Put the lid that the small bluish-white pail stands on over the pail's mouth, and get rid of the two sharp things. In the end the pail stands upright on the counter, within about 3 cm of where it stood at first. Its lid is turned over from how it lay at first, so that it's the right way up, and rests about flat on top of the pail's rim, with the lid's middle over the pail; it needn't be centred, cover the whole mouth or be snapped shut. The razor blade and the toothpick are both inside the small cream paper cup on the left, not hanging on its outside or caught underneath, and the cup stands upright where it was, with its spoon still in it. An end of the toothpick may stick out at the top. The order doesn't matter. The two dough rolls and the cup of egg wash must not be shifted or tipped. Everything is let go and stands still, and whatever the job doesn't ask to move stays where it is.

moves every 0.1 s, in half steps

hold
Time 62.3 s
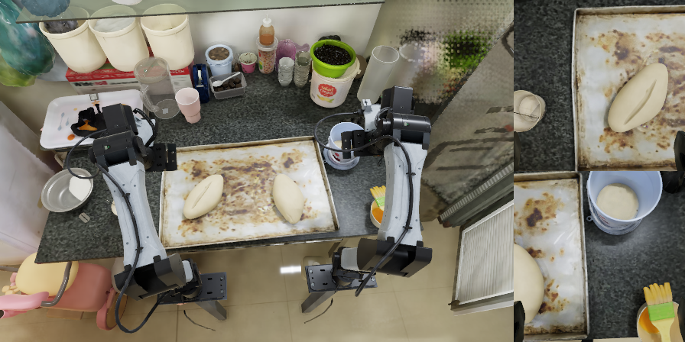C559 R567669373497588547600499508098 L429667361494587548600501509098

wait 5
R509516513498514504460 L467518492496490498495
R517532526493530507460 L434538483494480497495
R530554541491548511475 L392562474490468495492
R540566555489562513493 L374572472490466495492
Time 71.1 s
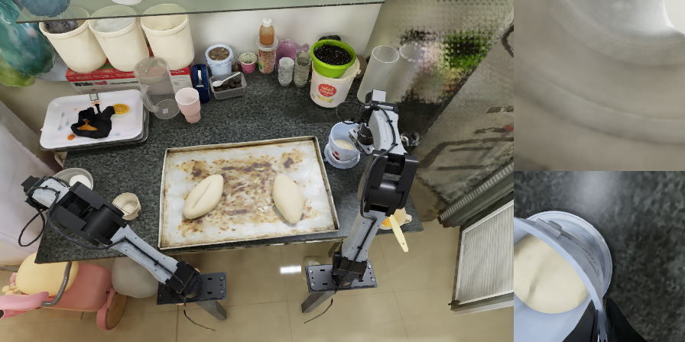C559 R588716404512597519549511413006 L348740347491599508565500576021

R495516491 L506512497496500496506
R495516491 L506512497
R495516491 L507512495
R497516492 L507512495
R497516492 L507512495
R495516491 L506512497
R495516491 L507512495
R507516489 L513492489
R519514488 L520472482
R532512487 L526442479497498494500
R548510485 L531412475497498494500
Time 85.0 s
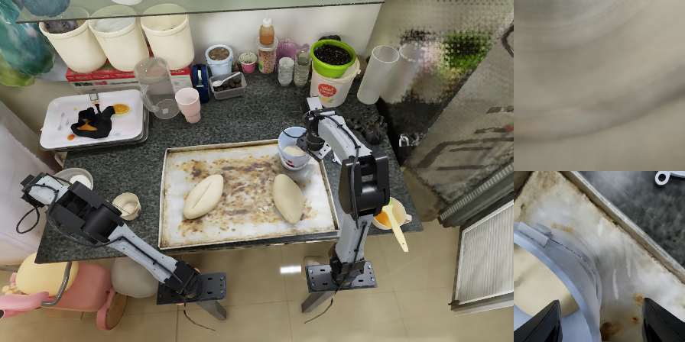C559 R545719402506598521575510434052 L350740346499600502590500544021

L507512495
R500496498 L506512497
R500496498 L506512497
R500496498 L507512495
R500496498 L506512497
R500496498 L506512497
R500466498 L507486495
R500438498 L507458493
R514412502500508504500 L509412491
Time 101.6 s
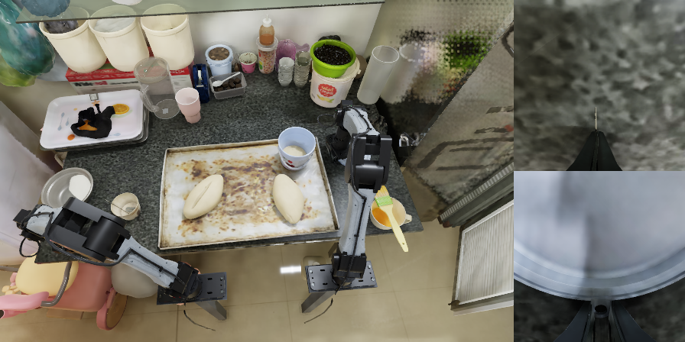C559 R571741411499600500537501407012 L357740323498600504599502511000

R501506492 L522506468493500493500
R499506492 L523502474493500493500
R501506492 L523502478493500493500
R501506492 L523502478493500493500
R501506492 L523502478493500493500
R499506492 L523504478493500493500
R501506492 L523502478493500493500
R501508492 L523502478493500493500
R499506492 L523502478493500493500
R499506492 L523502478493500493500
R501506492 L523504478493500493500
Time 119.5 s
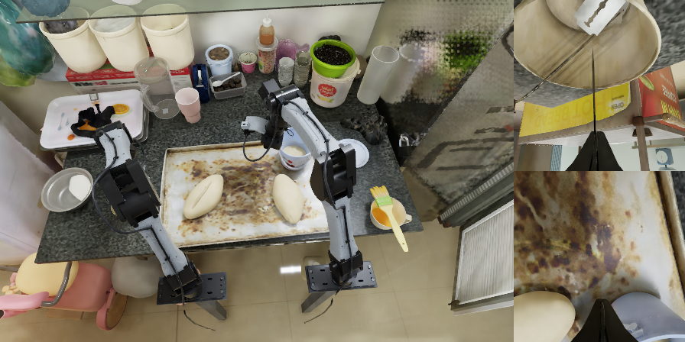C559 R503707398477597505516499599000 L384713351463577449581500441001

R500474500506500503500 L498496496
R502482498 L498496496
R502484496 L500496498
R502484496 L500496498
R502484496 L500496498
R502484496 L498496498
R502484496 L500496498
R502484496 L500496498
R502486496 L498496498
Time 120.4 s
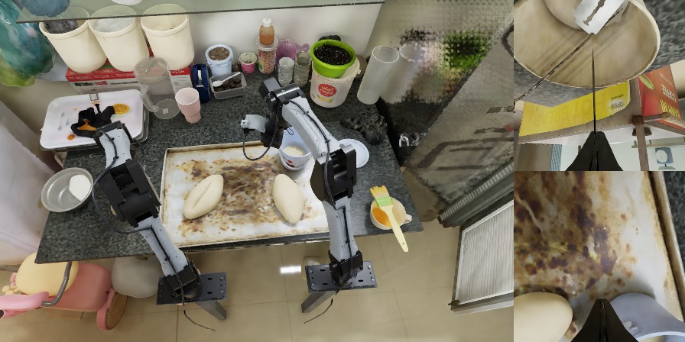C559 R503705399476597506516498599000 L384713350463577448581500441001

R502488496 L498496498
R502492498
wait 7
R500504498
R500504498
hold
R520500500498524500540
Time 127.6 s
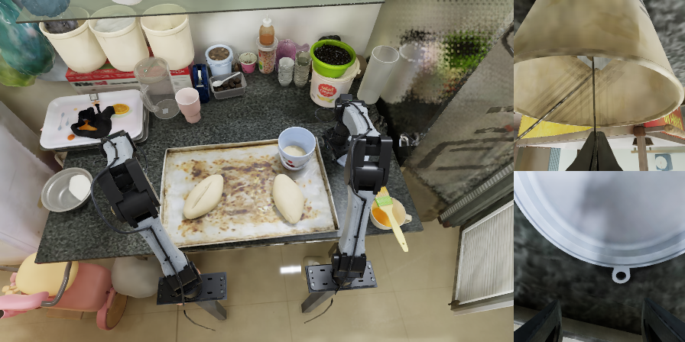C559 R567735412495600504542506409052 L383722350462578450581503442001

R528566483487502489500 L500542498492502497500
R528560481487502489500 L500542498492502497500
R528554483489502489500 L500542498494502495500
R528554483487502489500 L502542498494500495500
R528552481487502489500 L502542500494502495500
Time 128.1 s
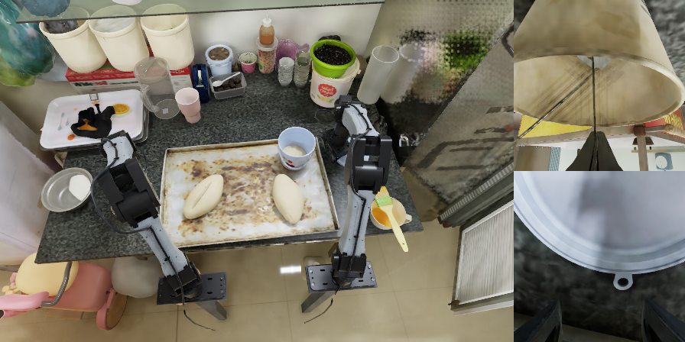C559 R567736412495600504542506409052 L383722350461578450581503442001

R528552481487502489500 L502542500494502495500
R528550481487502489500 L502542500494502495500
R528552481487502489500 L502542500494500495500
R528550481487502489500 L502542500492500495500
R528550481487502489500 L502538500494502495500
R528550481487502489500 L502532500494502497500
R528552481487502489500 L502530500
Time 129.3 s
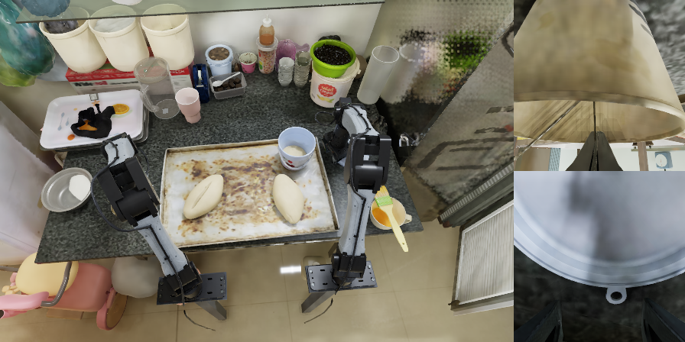C559 R568739412497600502541503409052 L383725350462577449581501442001

R517532488493502493500 L500518500
R518530486493502493500 L500510502
R518530486491502493500 L500508502
R518530486491502493500 L500508500
R517528488493502493500 L500508500
R517530488493502493500 L500508500
R518530486493502493500 L502508500
R517530488493502493500 L502508500
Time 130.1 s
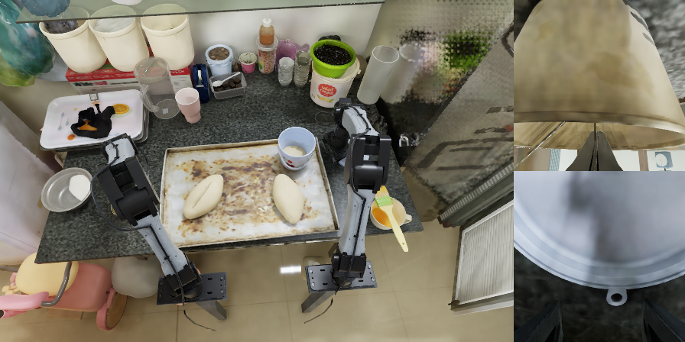C559 R568739412497600502541503409052 L383726350462577449581501442001

R518528486491502493500 L500508500
R517528488493502493500 L500508500
R517528488493502493500 L500508500
R517528488493502493500 L502508500
R517528488493502493500 L500506500
R517528488493502493500 L500506500
R515526488493502493500 L500506500
R513520491494500495500 L502506500
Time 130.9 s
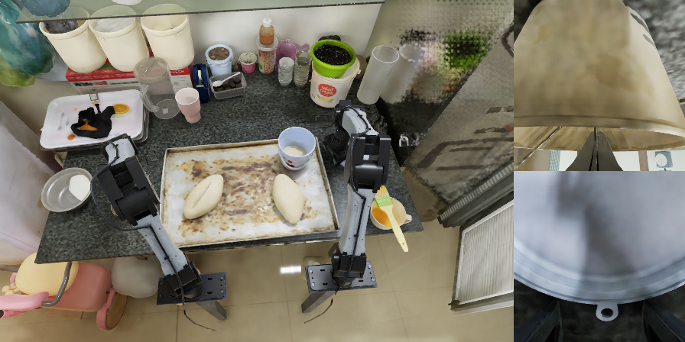C559 R570741410499600500541501409052 L383726350462577449581501442001

R506510497 L502506500
R506510497 L500506500
R506510497 L500506500
R506510497 L500504500
R506510497 L500504500
R506510497
R506510497 L500504500
R506510497496500498460 L502504500498500498514
R506510497496500498460 L502504500498500498513
R505510494496500498468 L500502500500500498508
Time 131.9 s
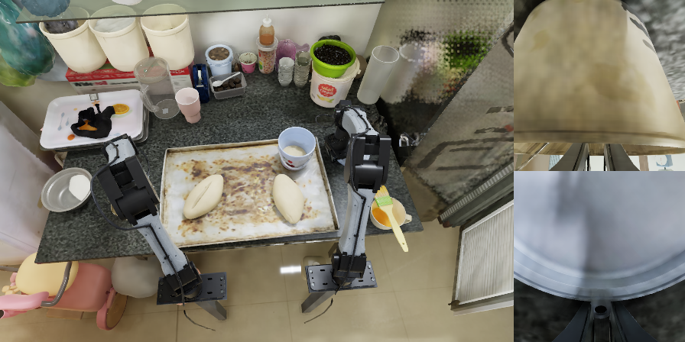C559 R570741411499600500541500409013 L383727350462577448581500442013

R503510494496500500487
R503510494496500500489
R503510494496500500489
R503510494496500500489
R503510494
R503510494
R503510494
R503508494
R503510494 L502490500
R503508494 L502478500
R506502485 L502458500
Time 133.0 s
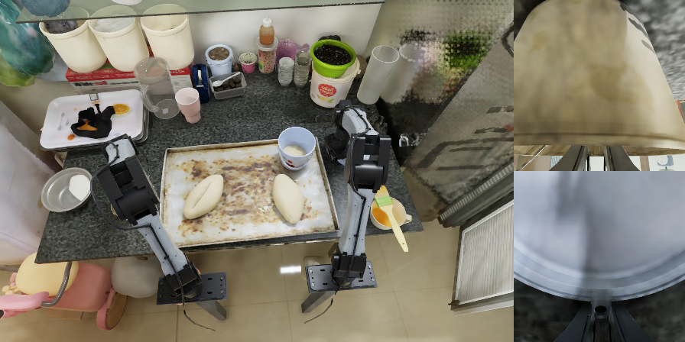C559 R570741411499600500541500409012 L383727350462577448581500441013

R511496477 L502440500
R511494477 L502442500
R512490467 L505438494
R510486461 L507438489
R511482459 L507436489
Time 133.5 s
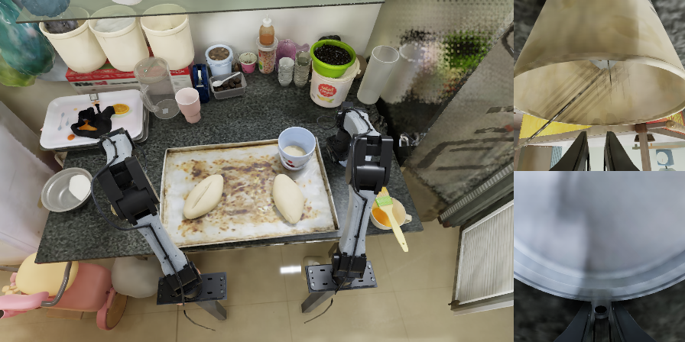C559 R571741408499600500541500409012 L382721351462577448581500441013

R506472462 L509434489
R504462464 L509432489
R502456466 L507440489
R501452470 L509450489
R499448474 L509458487
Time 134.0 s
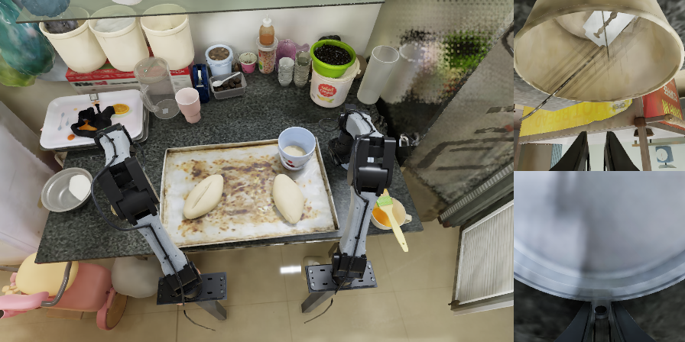C559 R573741405500600498541499409012 L382717351463576447581499441013

R496450477 L507460489
R496450481 L507462491
R496452483 L507462493
R496452485 L507462493
R496452485 L507462493
R495452487 L507462493
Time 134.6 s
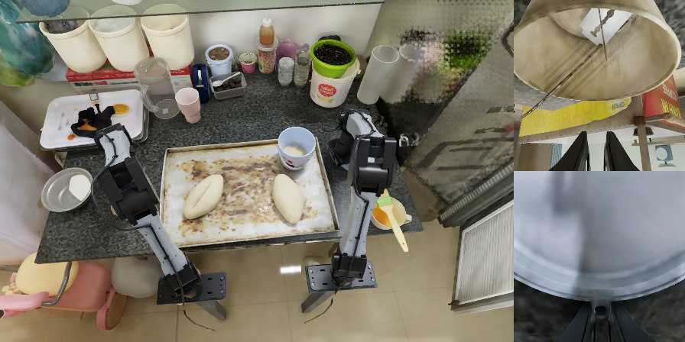C559 R573741404500600497541497409012 L382716351463576447581498441013

R495452487 L507462493
R495452487 L505466494
R495452487 L504478496
R495452487 L504494496
R495452487 L502504498
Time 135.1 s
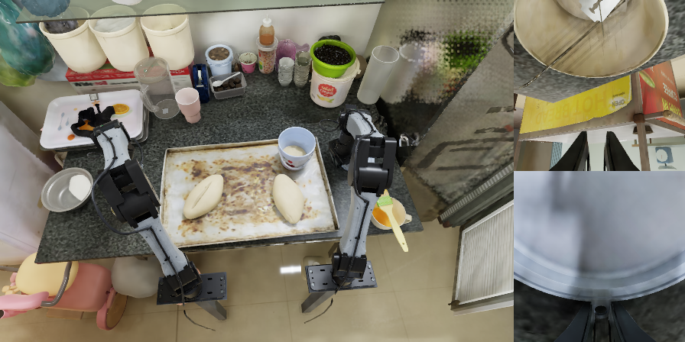C559 R573740403499600496541496409012 L383711350462577449581501441013

R497454492 L502504498
R498464500506500499490 L502504498
R498482502 L502504498
R498496504 L502504500
R498498504 L502506500
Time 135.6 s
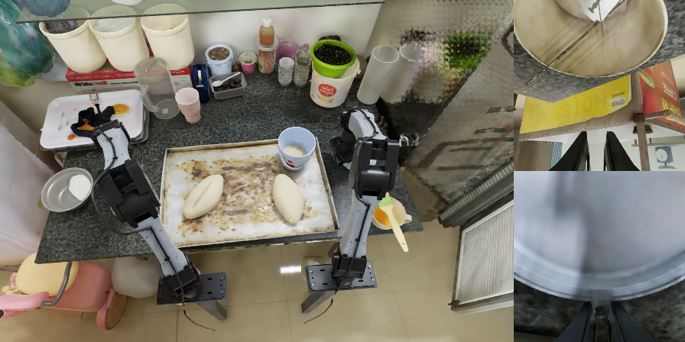C559 R573735402500600497541498409012 L383711350462577448581500441013

R498498504 L502504500
R497498506 L502504500
R497498506 L502504500
R497498506 L502504500
R497498506 L502504500
R497498506 L502504500
R497498506 L502504500
R497498506 L500504500
R502476504 L504494502513500489509
R506454501504498498490 L506484505528500479509
R506414501510496499490 L514470522549496473505
R506378505519494496490 L517460542567494473500
R499352508525488495490 L530460578578488484500
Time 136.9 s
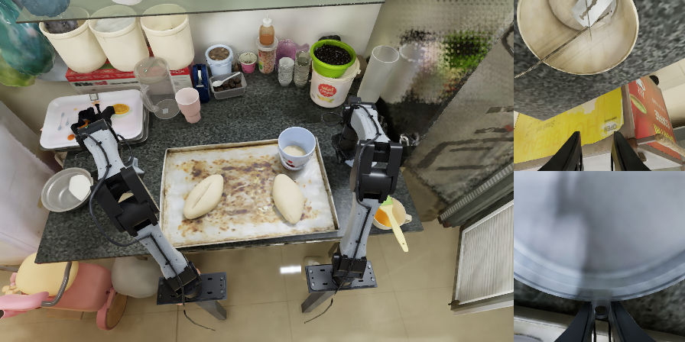C559 R573728400500600498542498409012 L385707349474588460583499445021

R492346501527482495490 L537466605585482491500
R467370486519460496490 L546472630586472503500
R449396472512444497490 L552476647589460512500
R429426466504428498490 L567484654589452510500
R421444467502420498490 L570490653592446506500
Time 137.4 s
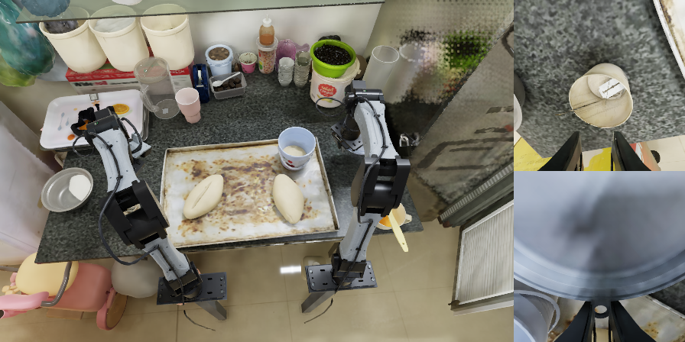C559 R566704396501600510564507424012 L398700367476597503591524465021

R422456473504418500490 L571492645595442498500
R424460478506418503490 L575490641598442491500
R426466482506418505490 L584484636601444481500
R426474482505416507490 L588476632604448473500
R423482485505416507490 L595470621603450461500
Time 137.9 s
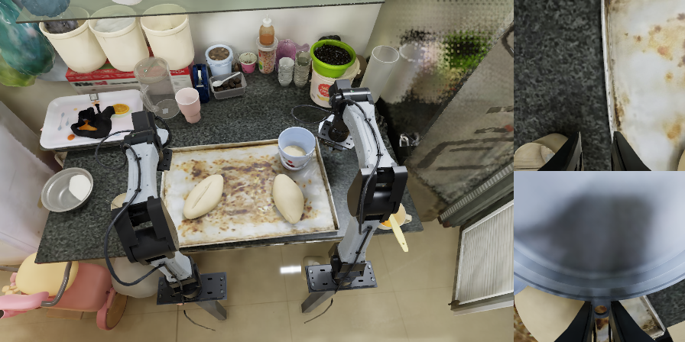C559 R554698390499600510593504463012 L417704382477590537597524503021

R421484489507416509490 L600464614604454455500
R418490493507416511490 L605458602603460445500
R420496497507414511490 L611452593601464439500
R419500501507414511490 L612444577596470430500
R417504505509414511490 L615436567595474426500
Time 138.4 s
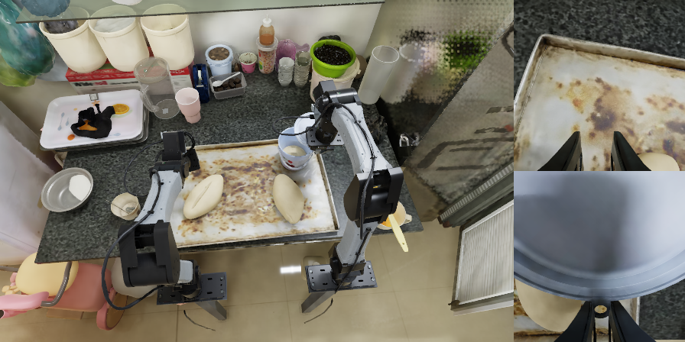C559 R542696387494599510599505512012 L439707389490573568595487528021

R414508513511414511490 L615428549589480419500
R411512520511414513490 L615424533586486413500
R408516530513416513490 L609418514581492406500
R405522540513416513490 L607414500577496404500
R398524551517416514490 L602408489571502403500
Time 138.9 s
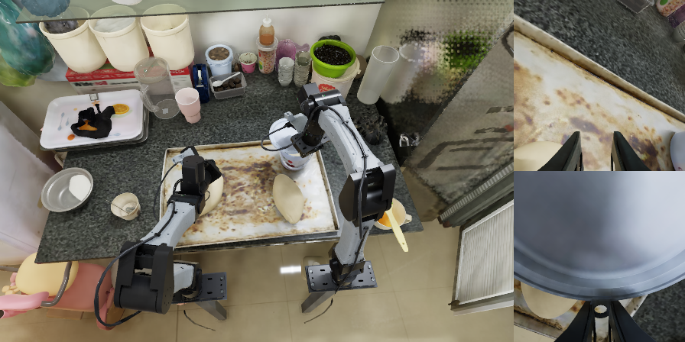C559 R531699386490599506581505558012 L460709385512549587575439524021

R393518559518414516490 L597404480567506405500
R387514562522414519490 L585400475562508410500
R384512566522414519490 L576400470560510414500
R387514560520420518490 L561398475554508426500
R389514558520424518490 L549400477549508435500
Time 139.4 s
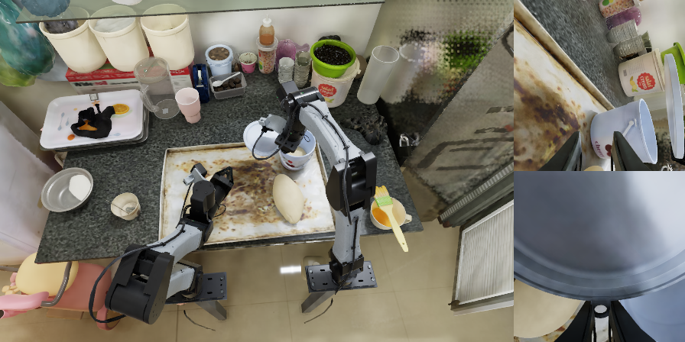C559 R516702392485599507544500590012 L474706377531523592542410509021

R400514549516434518490 L529408489541504452500
R411510544514444518490 L514424498534502468500
R430508535510462517490 L506440503529500477500
R445506524506474517490 L504452500524500483500
R454504517504484517490 L502458498522500486500
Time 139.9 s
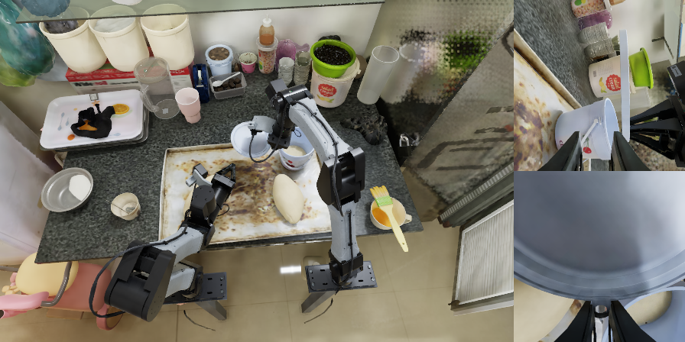C559 R510703396482598508521496598012 L477701377534512593530405501021

R456504519502488516490 L502458498519500488500
R456504519502492516490 L502460498519500488500
R456504517502492516490 L502460498519500488500
R456506517502492516490 L502460498519500490500
R456506515500492516490 L502460498519500490500
R456506515500492516490 L502460498519500490500
R456506515500494516490 L502460498519500490500
R456506517500494516490 L502460498519500490500
R456508517500494516490 L502460498521500490500
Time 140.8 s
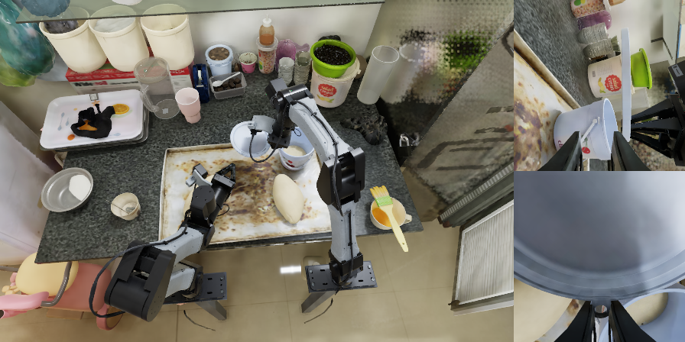C559 R509703396482598508519495598012 L477701377534511593529404500021

R456508517500494516490 L502460498519500490500
R456508515500494516490 L502462500519500492500
R456508515500494516490 L502462500517500492500
R458508515500494516490 L502464500517500492500
R458508515500494516490 L502466500517500492500
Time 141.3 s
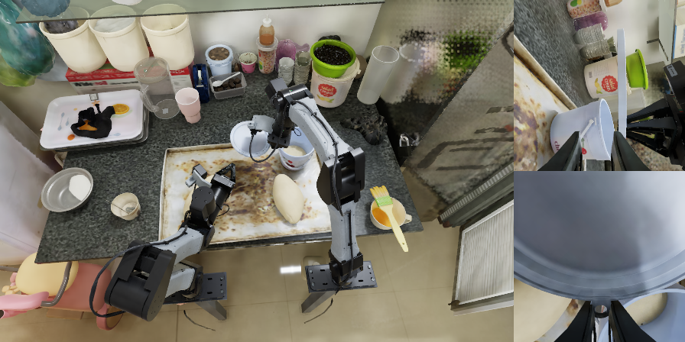C559 R509703396481598508519495598012 L477700377534509594528404499021

R458508514500494516490 L502466500517500494500
R458508514500494516490 L502468500515500494500
R458508514500494516490 L502468500515500494500
R458508514500494516490 L502468500515500494500
R458508514500494516490 L502468500515500494500
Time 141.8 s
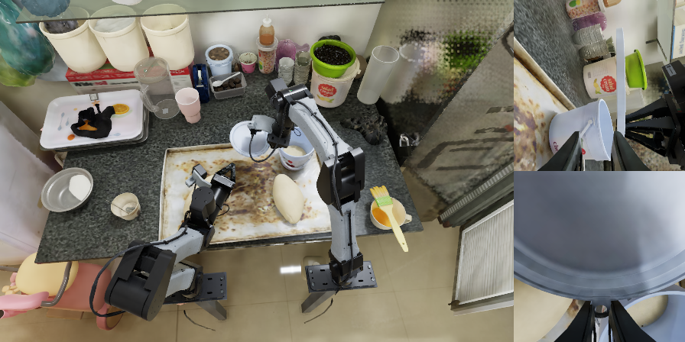C559 R509703396481598508519495598012 L477700377534508594528404498021

R460508514500494514490 L502468500515500494500
R468504513501496510490 L502468500515500494500
R481498510503496508490 L502470500515500494500
R489492507503498506490 L502474500513500495500
R493492505 L500480500509498495500
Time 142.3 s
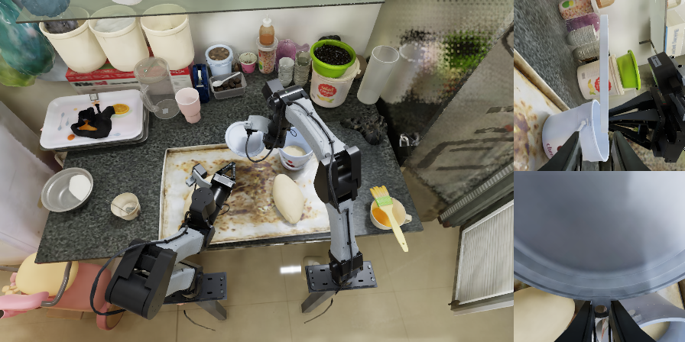C559 R505705397476597507517497598012 L478698377535505594527404495021

R493494505 L500482500508498497500
R495494506 L498484502506498497500
R496494504 L496484502506498497500
R496494504 L496484502506498497500
R496494504 L496484502506498499500
R496494504 L496484502506498499500
R496494504 L496484502506498499500
R496494504 L496484502506498499500
R496494504 L496484502506498499500
R496494504 L496486502506498499500
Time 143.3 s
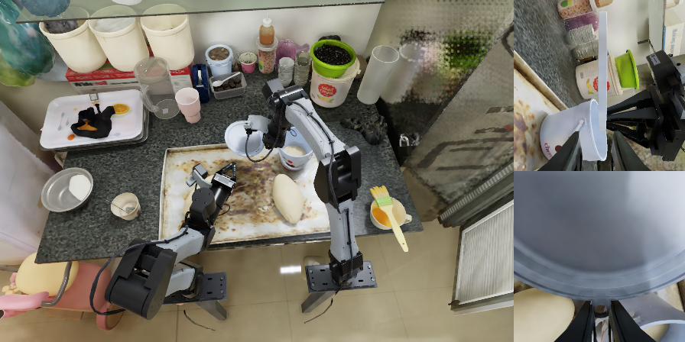C559 R504705397475597507517497599012 L478698377535504594526404495021

R498494504 L496486502506498499500
R498494504 L498486502506498499500
R500496504 L498490502
R500496502 L498490502
L498492502
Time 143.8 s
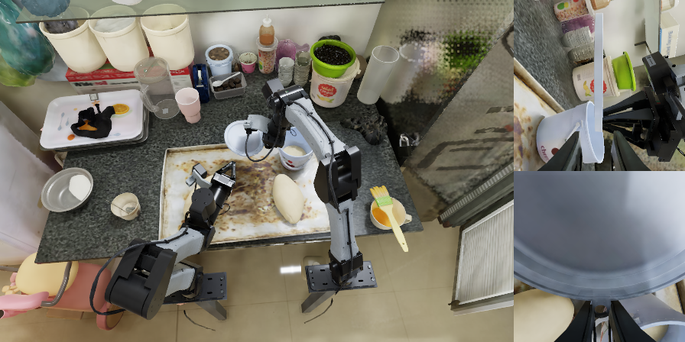C559 R504704398475596507517497599012 L478697377534503594526404494021

L498494502
L498494500
L502496514504500500528
L507496527504500500528
L512496540504500500514
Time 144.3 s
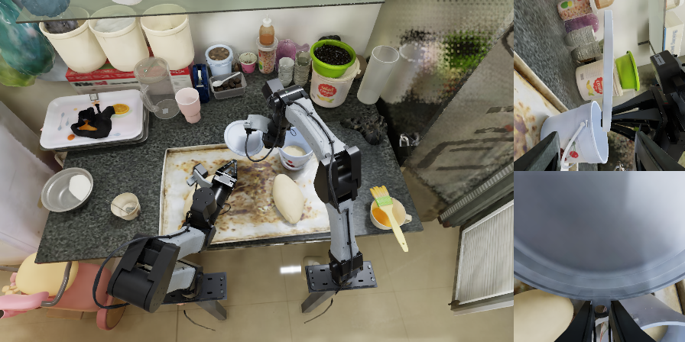C559 R504704398475596508517497599012 L478698377534504594526404495048

L517484544506500501500
L516466540512500499500
L512466536512500499500
L509472531510500499500
L509478529508500499500
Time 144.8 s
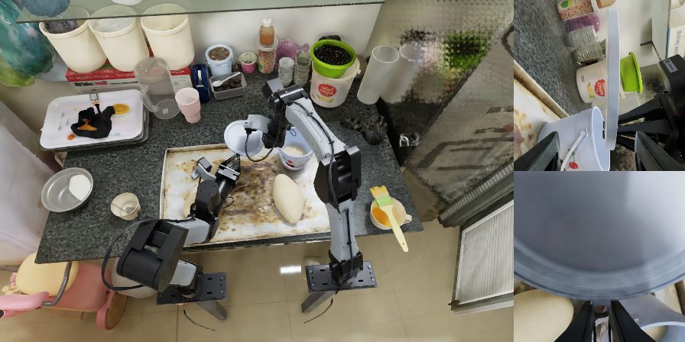C559 R504704398475596508517497599012 L480699384534505594526404495048

L509478527508500501500
L509478527508500501500
L509478529508500501500
L507480527508500501500
L506482521508500501500
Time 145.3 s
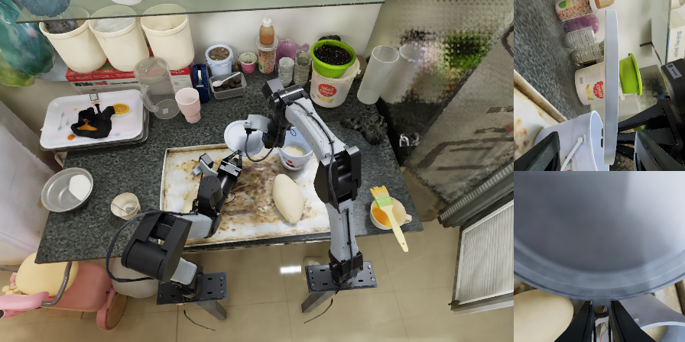C559 R504704398475596508517497599012 L481699387534504594526404495048

L504482515508500501500
L505482513506500501500
L503480512506500501500
L503482512506500501500
L503482512506500501500
L503482512506500501500
L503482512506500501500
L503482512506500501500
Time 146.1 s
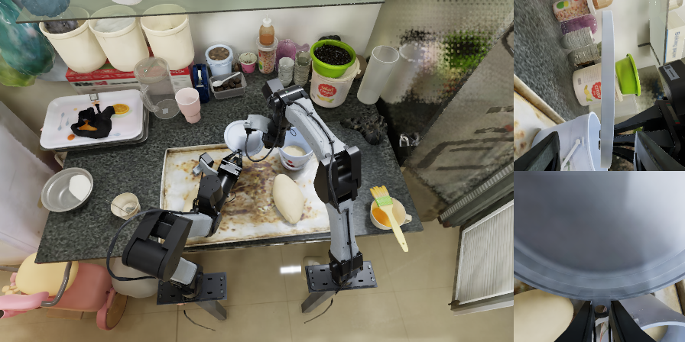C559 R504704398475596508517497599012 L482698387534503594526404494048

L505486511
L504494504
hold
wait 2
L500500502502500502491
L500500502502500502491
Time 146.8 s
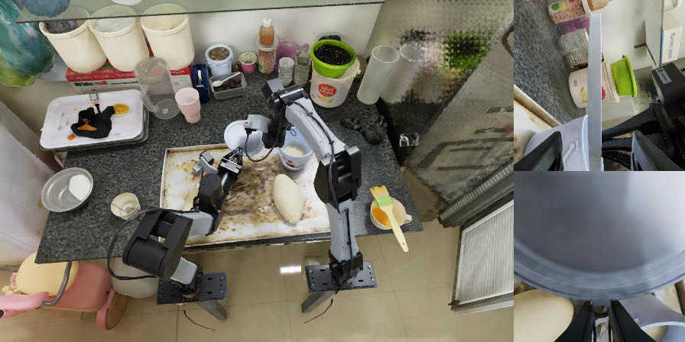C559 R504704398475596508517497599012 L482696388534502594526404492043

L500500500502500502482
L502500500502500502482
L500500500500500500482
L500500500500500500483
L500500500500500500486
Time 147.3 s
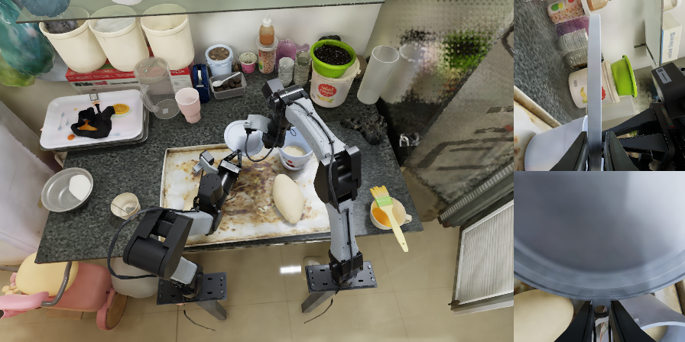C559 R504704398475596508517497599012 L482696388534501594526404492010

L500500500500500500490
L500500500500500500493
L500500500500500500494
L500500500500500500495
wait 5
R500500500500500500540
R500500500500500500540
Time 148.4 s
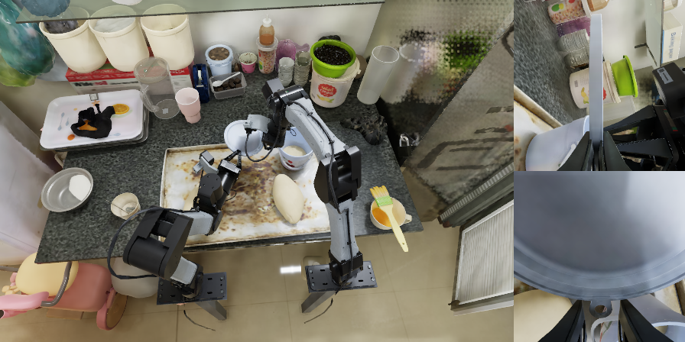C559 R504704398474596508517496599037 L482697388534501594526404492007

R500500500500500500529
hold
hold
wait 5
R539496494500504500500
R576492488498508500500
